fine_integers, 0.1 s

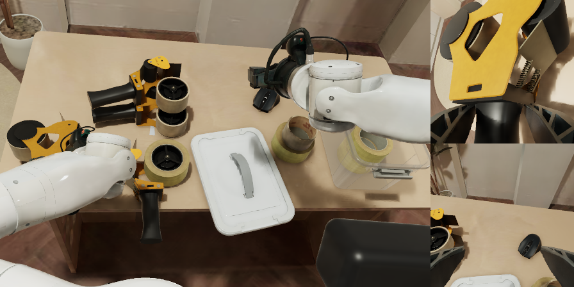R 566 -16 299, 79 14 -60, 22 -97 6, 85. L 397 433 69, 32 55 -77, 19 -84 -52, 46. Camera -33 203 853, 57 -14 -81, 0 -99 17
56642,-1552,29881,-27463,-3574,-13875,8504,39691,43341,6852,-25181,-1186,-4906,4553

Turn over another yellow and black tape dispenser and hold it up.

56655,-1580,29880,-27466,-3563,-13876,8540,43551,45338,10862,-25293,-1493,-5361,12
